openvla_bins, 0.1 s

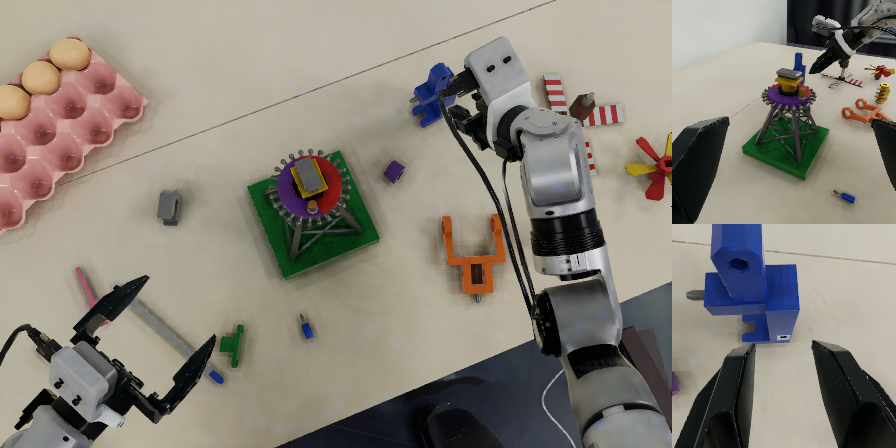R 153 -140 824, -36 -38 85, 86 -48 15, 31. L -149 83 637, 64 -72 26, 77 61 -18, 81. Camera 829, 0 -28 -96

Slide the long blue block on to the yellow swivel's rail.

128 128 128 128 128 128 98 128 128 128 128 128 128 254
